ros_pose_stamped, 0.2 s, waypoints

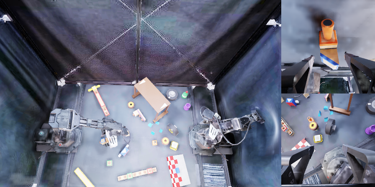R 24 -365 254, 12 52 -85, 86 -48 -17, 61. L -19 208 50, -18 48 -86, -94 -35 0, 57. Camera -228 6 1245, 42 -3 -91, 1 -100 3
right_pose: {position: {x: 0.0241, y: -0.3645, z: 0.2539}, orientation: {x: -0.840, y: -0.466, z: -0.185, w: 0.206}}
right_gripper: {position: 0.0608}
left_pose: {position: {x: -0.0194, y: 0.2080, z: 0.0502}, orientation: {x: -0.792, y: 0.550, z: 0.218, w: 0.151}}
left_gripper: {position: 0.0571}

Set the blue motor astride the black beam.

right_pose: {position: {x: 0.0240, y: -0.3646, z: 0.2540}, orientation: {x: -0.840, y: -0.467, z: -0.185, w: 0.206}}
left_pose: {position: {x: -0.0166, y: 0.1994, z: 0.0670}, orientation: {x: -0.790, y: 0.553, z: 0.218, w: 0.151}}
